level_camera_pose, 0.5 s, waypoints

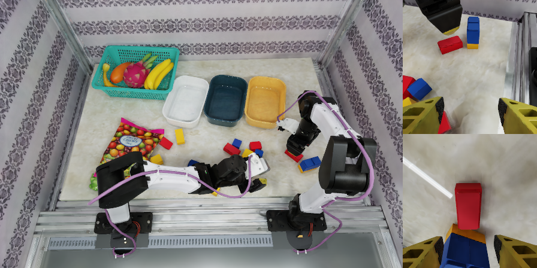R 349 864 420, 7 99 -8, 69 1 72, 49. L 182 824 302, 83 49 27, 30 1 -95, 51. Camera 939, -2 87 49, 100 2 0
R587716355507599492569501572049 L545706326583549527530501405051

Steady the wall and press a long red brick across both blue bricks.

R587730355507599493569500572050 L545706326583549526530500404052
